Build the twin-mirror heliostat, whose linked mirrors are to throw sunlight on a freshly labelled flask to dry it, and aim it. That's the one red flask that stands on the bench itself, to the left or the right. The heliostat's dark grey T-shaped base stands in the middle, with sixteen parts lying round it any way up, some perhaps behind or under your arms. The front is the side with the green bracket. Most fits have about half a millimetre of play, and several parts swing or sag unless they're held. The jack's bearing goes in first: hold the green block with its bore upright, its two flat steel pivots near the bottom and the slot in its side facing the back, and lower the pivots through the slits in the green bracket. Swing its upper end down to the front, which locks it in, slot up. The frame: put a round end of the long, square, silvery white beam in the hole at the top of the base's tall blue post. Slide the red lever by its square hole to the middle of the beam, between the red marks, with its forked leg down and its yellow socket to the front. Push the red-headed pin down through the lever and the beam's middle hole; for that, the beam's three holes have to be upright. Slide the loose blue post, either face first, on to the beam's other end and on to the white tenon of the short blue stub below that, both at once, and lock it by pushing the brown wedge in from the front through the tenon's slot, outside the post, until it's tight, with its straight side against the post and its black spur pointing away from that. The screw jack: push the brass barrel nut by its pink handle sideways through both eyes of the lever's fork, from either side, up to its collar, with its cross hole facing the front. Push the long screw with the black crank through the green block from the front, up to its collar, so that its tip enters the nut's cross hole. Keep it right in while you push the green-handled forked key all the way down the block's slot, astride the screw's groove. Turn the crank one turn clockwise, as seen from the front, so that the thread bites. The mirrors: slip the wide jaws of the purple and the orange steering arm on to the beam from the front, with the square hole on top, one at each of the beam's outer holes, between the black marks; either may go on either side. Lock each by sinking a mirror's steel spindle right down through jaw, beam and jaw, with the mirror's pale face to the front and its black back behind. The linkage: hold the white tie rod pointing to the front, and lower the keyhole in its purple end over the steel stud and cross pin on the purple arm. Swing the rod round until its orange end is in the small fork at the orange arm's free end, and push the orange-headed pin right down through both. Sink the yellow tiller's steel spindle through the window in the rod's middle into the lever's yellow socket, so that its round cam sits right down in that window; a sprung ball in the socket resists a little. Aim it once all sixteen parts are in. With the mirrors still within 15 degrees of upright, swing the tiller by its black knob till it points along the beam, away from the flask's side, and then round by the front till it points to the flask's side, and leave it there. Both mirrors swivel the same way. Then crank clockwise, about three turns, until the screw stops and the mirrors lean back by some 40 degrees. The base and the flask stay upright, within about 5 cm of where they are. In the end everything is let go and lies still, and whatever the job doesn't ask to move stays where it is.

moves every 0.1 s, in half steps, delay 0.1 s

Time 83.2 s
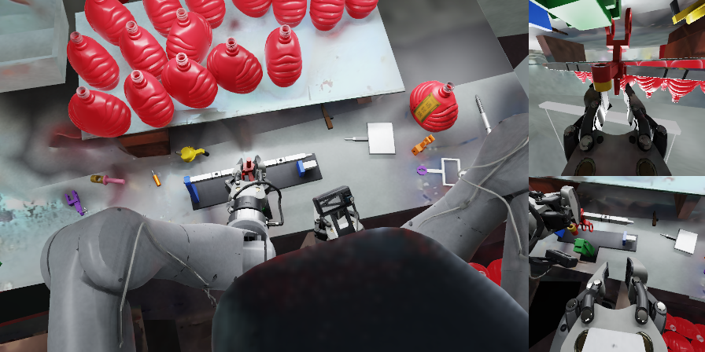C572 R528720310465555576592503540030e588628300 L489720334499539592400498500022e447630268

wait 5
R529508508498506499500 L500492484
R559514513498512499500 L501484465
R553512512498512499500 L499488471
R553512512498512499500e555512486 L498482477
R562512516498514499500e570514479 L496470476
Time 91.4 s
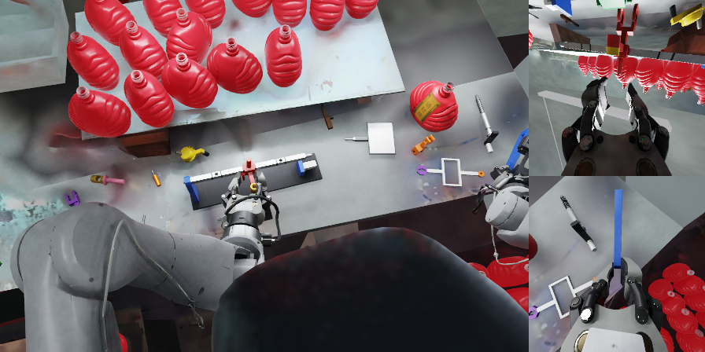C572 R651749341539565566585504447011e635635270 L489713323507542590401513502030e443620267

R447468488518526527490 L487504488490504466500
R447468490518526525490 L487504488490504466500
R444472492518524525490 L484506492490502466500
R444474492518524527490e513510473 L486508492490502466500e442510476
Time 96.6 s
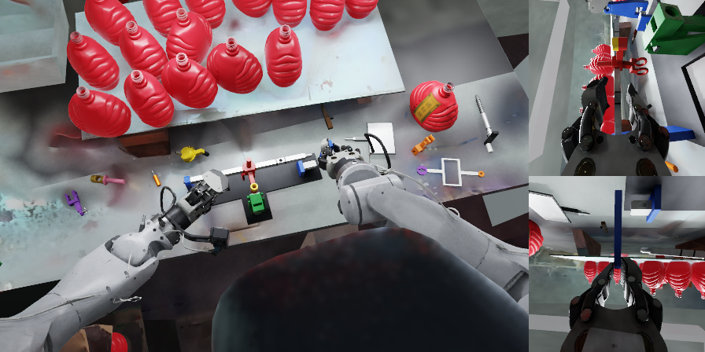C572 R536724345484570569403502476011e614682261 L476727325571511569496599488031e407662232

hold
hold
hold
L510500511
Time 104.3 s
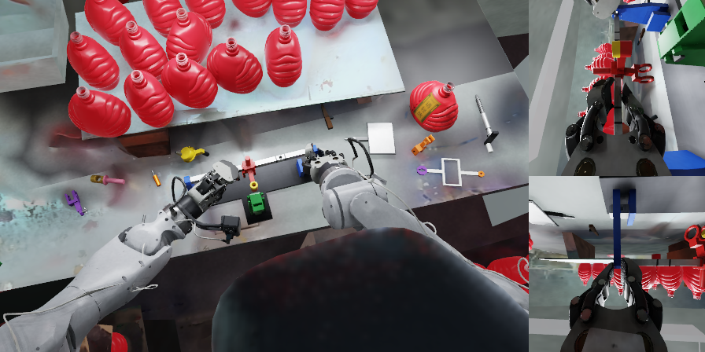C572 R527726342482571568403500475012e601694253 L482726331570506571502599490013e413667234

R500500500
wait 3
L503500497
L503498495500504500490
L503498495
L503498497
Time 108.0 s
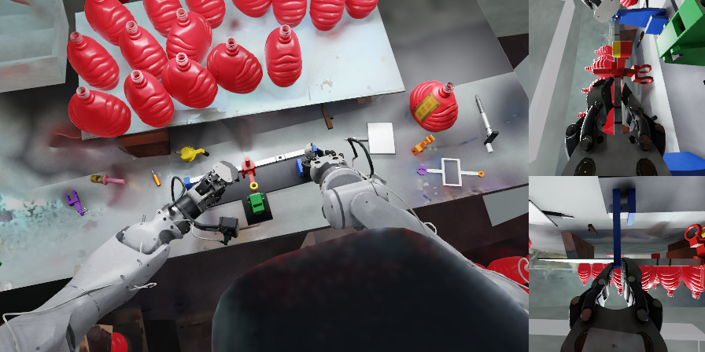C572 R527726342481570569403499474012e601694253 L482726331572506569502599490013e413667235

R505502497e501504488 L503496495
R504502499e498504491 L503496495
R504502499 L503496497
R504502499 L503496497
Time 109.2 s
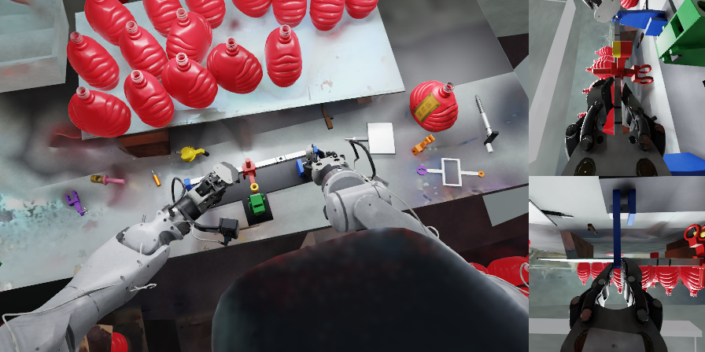C572 R527726342480569569404499473012e601694251 L482726330573506568502599490013e413667234

R481500493e478512490
R481500493e476514488 L502498501
R476500490 L504498501
R500500500500500500490 L504496501
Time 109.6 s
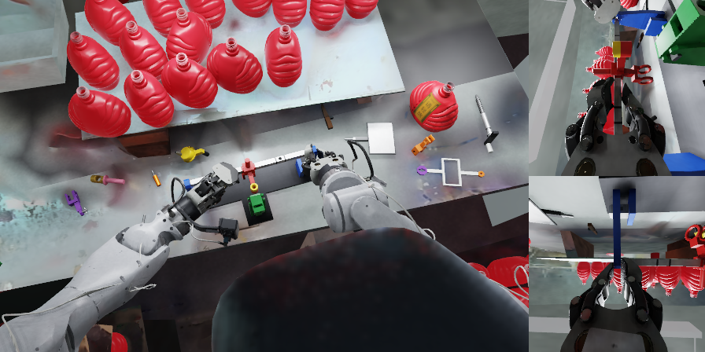C572 R526726342481569570403500474012e599696249 L482726330573505568502599490013e413667234

L504496501
L504498501
L504498501
L504498501
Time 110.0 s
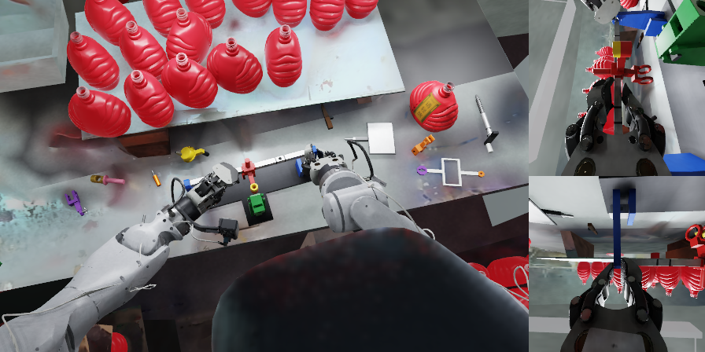C572 R526726342481569570403500474012e599696249 L482726330573505568502599490013e413667234

L504496501
L504496501501502498490
L504496501
L503496503
L503496503
L503496503
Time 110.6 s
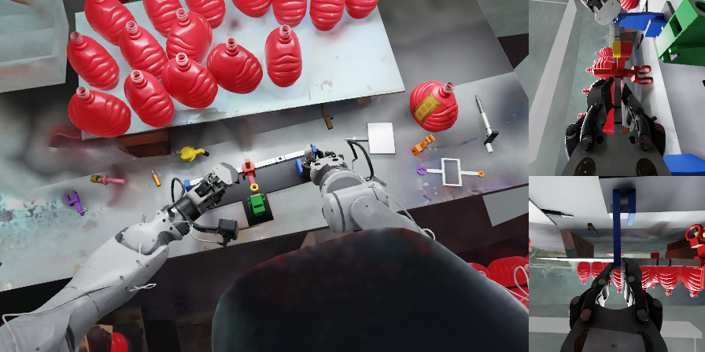C572 R526726342481569570403500474012e599696249 L482726329573505568502599490013e413667234

L503496503
L503496503
L503496503
L503496503
L504496501
L504494501
L504494501
L504494501
L503494503
L503494503
L503494503
L503494503
L503494503
L503496503
L503494503501502496490
L504494501
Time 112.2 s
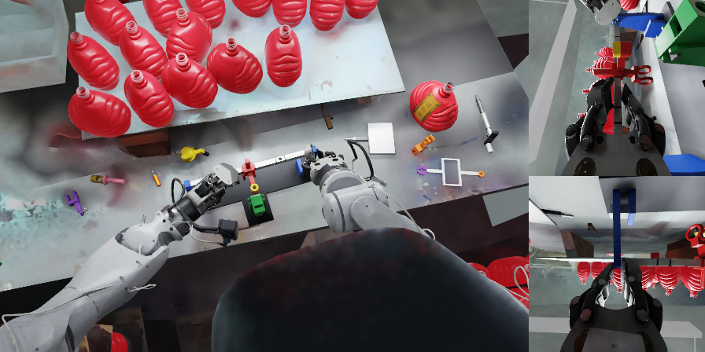C572 R526726342481569570403500474012e599696249 L482726329574505568503599490013e413667234

L503494503
L503494503
L503494503
L503494503
L503494503
L503494503
L503494503
L503494503
R500498500499496502490 L503494503
R504496501499490504490 L503494503
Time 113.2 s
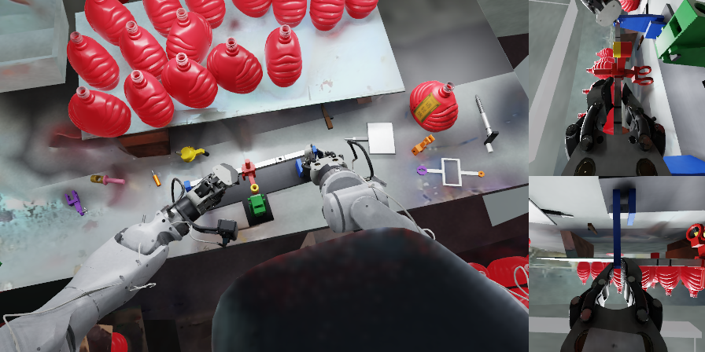C572 R526726342480569570404500473012e599696249 L482726329574504567503599490013e413668234

R504498501499492502490 L503494503
R504498501 L503494503
L503494505
L503494505
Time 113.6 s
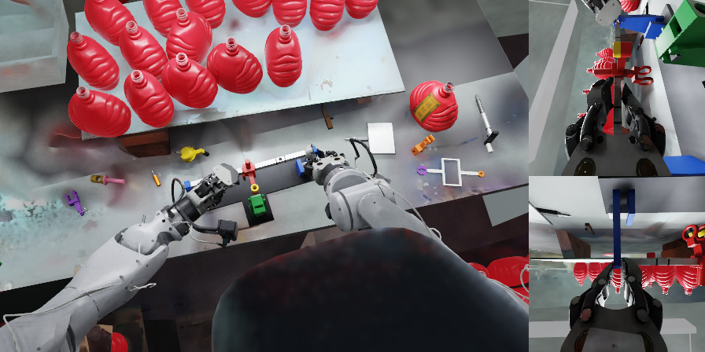C572 R527726342477569568405498469012e601695249 L482726329574504567503599490013e413668234

L501494504
L501494504
L501494504
L501494504
R494500498 L501496504
R488500497 L501496504
R486500496 L499494504
R483500493 L499494504
R477500492 L499496504
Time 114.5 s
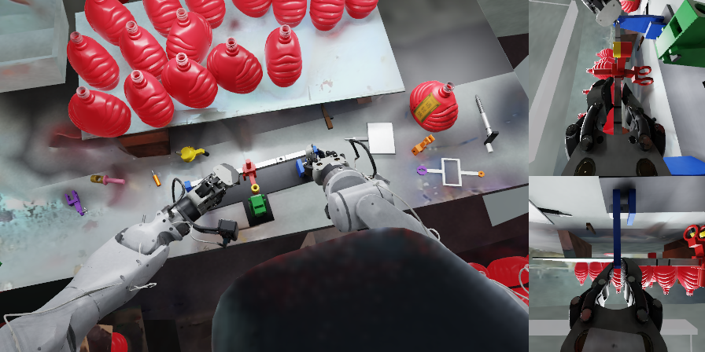C572 R527726342478569569404499470011e601695249 L483726329574504567503599490013e413668234

R477498492 L501494504
R472498488499496504490 L501494504
R468498487498494506490 L501494502
R500500500500500500490 L501494502
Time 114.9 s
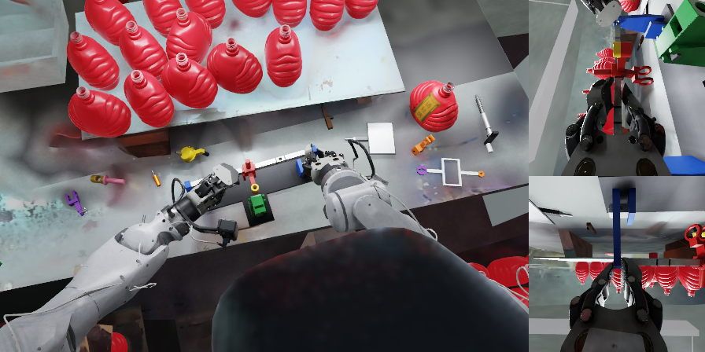C572 R526726342479569569404499472011e600695249 L482726329574504567503599490013e413668234

R500500500 L503494503
L503494503
L503494503
L503496503
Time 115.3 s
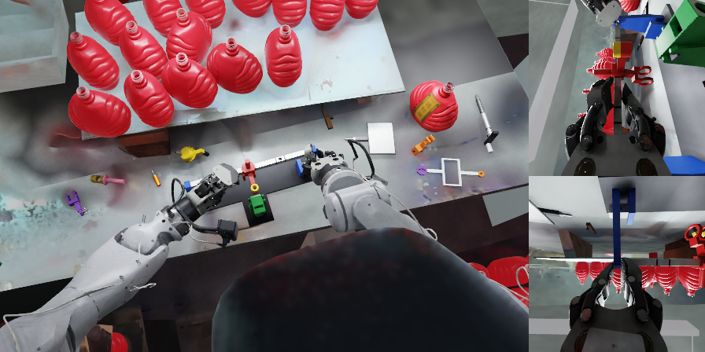C572 R526726342479569569404499472011e600695249 L482726329574504567503599490013e413668234

L501494502
L502494501
L504494501
L503494503
R496500499 L501494502
R496500499 L501494502
R496500499 L501494502
L501494502
L501494502
L501494502
L502494501502502499490
L502494499
L502494501
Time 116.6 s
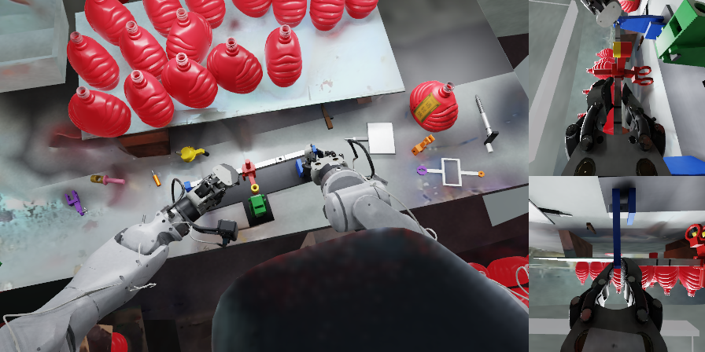C572 R526726342479569569404500472011e600695249 L482726329574504567503599490013e413668234

L504494501
L504494501
L502494501
L502494501
L504494501
L504494501
L502494501
L502494501502502499490
L504492499
L504494501
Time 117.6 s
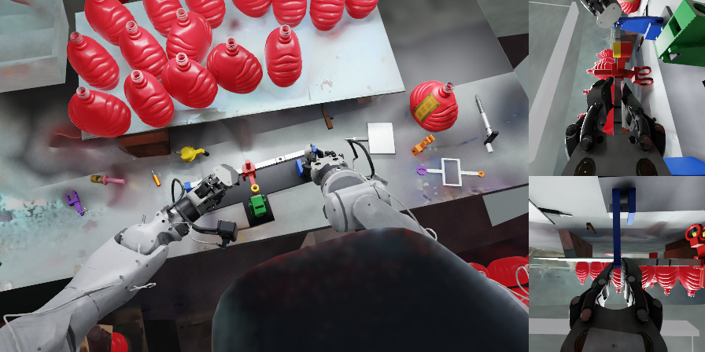C572 R526726342479569569404500472011e600695249 L482726329575504566504599490013e413668234

L502494501
L502494501
L504494501
L504494501
L502494501
L502494501
L504494501
R502500501499496502490 L504494501
R508502500501492504490 L502494501
R508502500501494504490 L502494501
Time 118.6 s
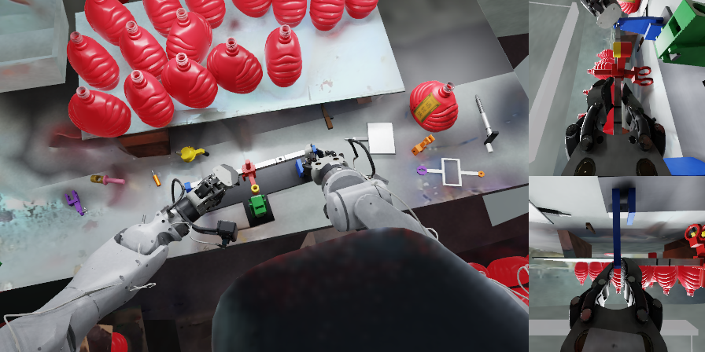C572 R526726342477569569405499470011e600695249 L482726328575504566504599490013e413668234

R506502500 L502494501
R506502502 L501494502
R504502501 L501494502
R504502501 L501494502
R504502501 L501494502
R504502501 L499496502
L499496502
L499496502
R496502499 L499496502
R489500495 L499496502
R483500493 L499496502
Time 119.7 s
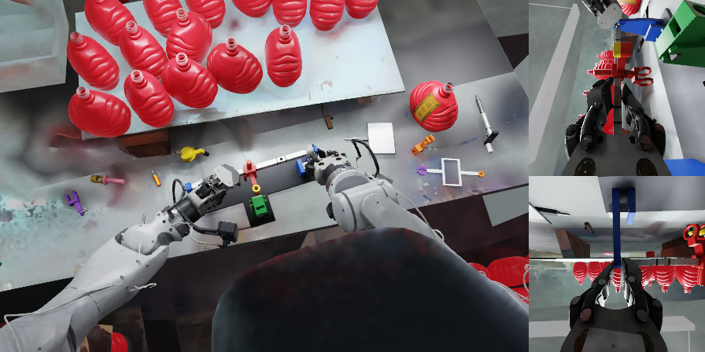C572 R527725342475568569405498468011e602695248 L483726328575503566504599491013e413668234

R478500490 L499496502
R478500490 L499496502
R474500489497494503490
R471500486497494503490
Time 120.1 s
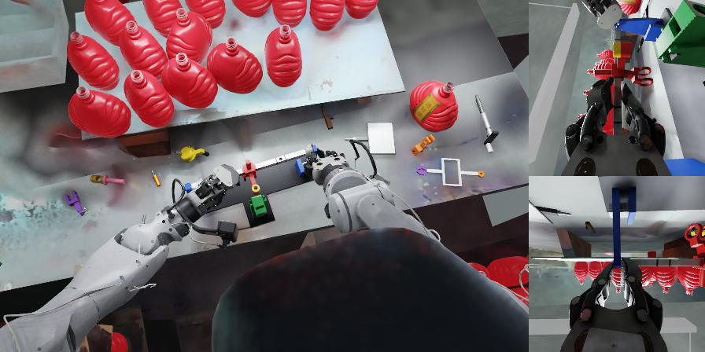C572 R527725342477568570405499470011e601695248 L483726328575504566504599491013e413668234

R469500486497494503490 L501496502
R474500487 L502496501
R500500500500500500490 L504496501
L504496501
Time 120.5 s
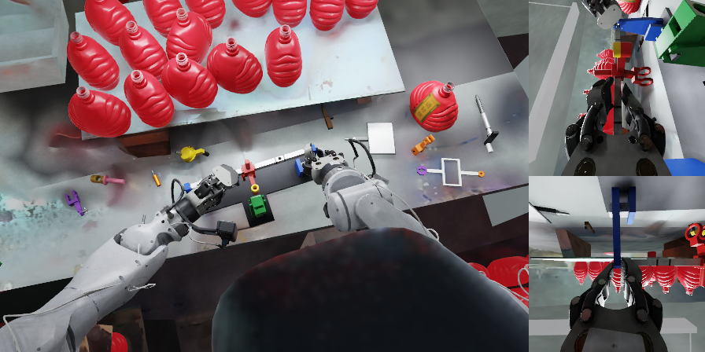C572 R526725343477568569405499470011e600695249 L482726328575504566504599490013e413668234

L504496501
R496500499 L504496501
R496500499 L504496501
R496500499 L504496499500504500490
L505496497
L502496499
R497500497
R497500497
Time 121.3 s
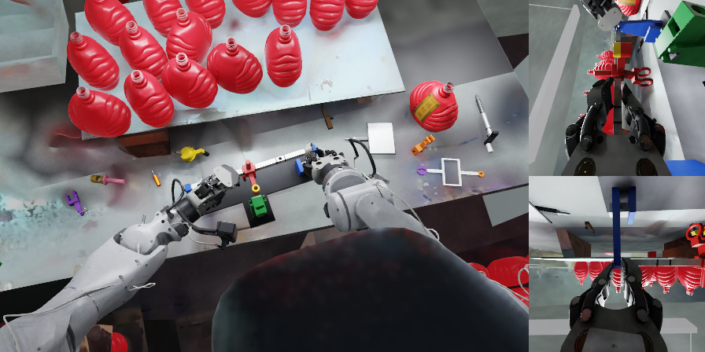C572 R526725343477568570405499470011e600695249 L483726328576503565504599490013e413668234

R496500499
R496500499
R496500499
R496500499
R497500497
R497500497 L502498499500504500490
R496500499 L503498497
R496500499
R496500499
R496500499
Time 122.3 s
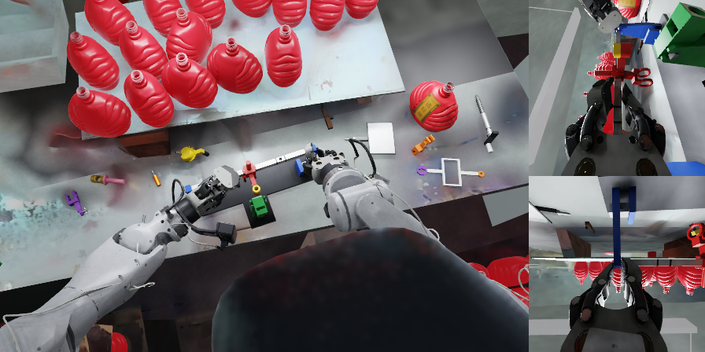C572 R526725343477568570405499470011e600695249 L483726327577503564504599490013e413668234

R496500499
R496500499
R496500499
R496500499
R496500499
R496500499 L502498499500504500490
R496500499 L503498497
R496500499
R496500499
R496500499
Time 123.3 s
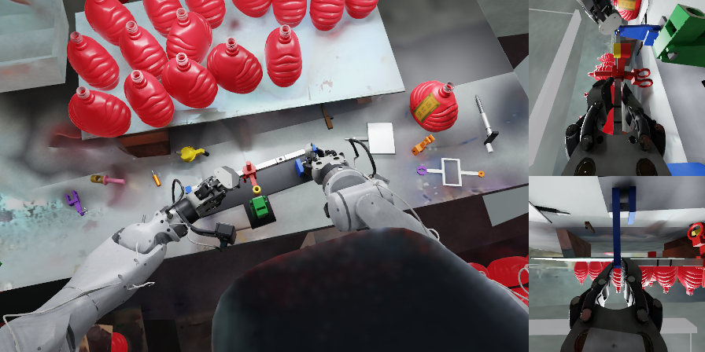C572 R526725343477568570405499470011e601695248 L483726327577503563504599490013e413668234

R496500499
R496500499
R496500499
R496500499
R496500499
R501498496501492502490
R505496495505486505490
R505498495503492503490
R502498499
hold
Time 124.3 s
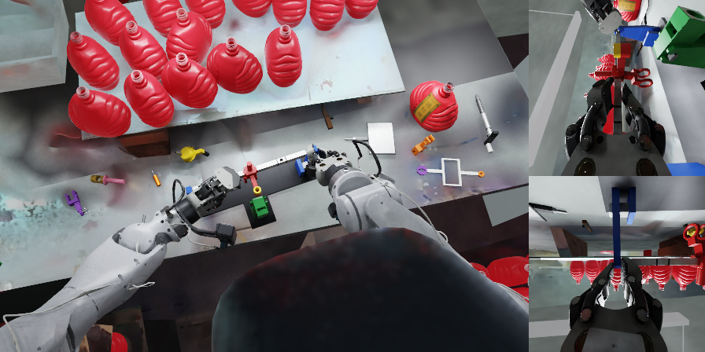C572 R527725342472566569407497465011e604695247 L484726327578503563504599490013e413668234

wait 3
R492498498499498502490
R487500494
R479498492
R476498490
R476498490
R473498487499494504490
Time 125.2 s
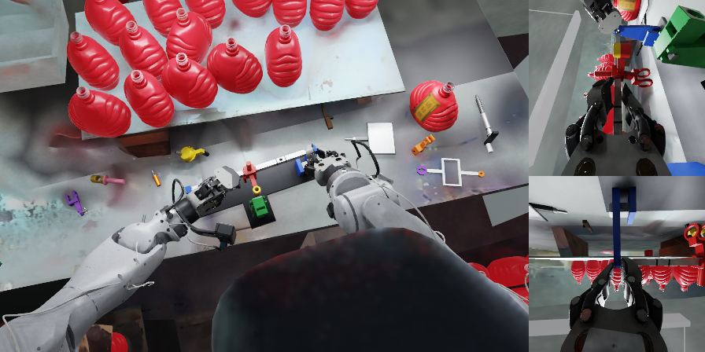C572 R526725342473566570406498466011e603695247 L483726327578503563503599490013e413668234

R469496486499494504490
R467496485499494504490
R500500500500500500490 L506498500
R500500500 L508498500
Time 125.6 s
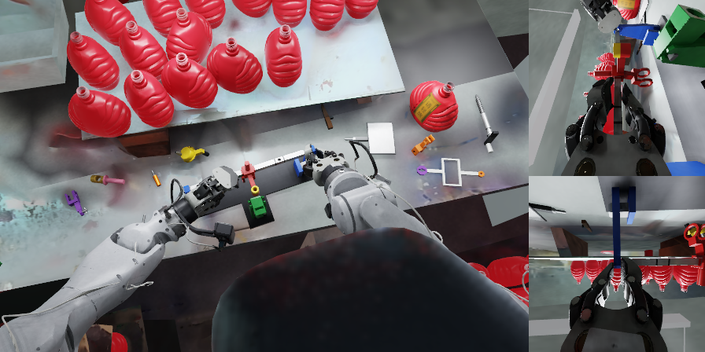C572 R526725342474566570406498466011e602695247 L482726327577504563503599490013e413668234

L509498498
R496500499 L507498498
R496500499 L507498498
R497500497 L507498498500504500490
R497500497 L507500496
